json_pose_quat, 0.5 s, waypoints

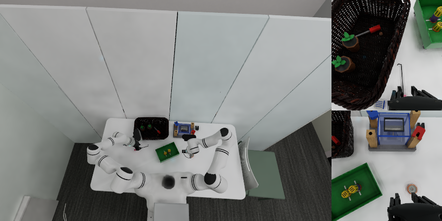R 273 -152 112, 21 0 -98, 0 -100 0, 29. L 325 238 55, 12 -30 -95, -94 -35 -1, 21. Camera -141 22 1462, 50 1 -86, 3 -100 1
{"right": {"position": [0.273, -0.152, 0.112], "rotation": [0.001, -0.994, -0.002, -0.106], "gripper": 0.029}, "left": {"position": [0.325, 0.238, 0.055], "rotation": [0.091, 0.811, -0.561, 0.137], "gripper": 0.021}}

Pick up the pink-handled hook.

{"right": {"position": [0.274, -0.153, 0.112], "gripper": 0.028}, "left": {"position": [0.327, 0.226, 0.017], "rotation": [0.092, 0.812, -0.560, 0.136]}}
